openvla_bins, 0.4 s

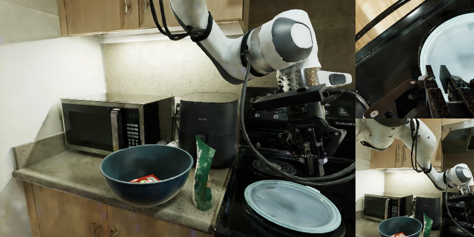R 302 112 454, 15 99 -4, -55 11 83, 15. Camera 406, 0 -98 -22

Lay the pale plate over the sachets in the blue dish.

130 131 129 128 128 128 51
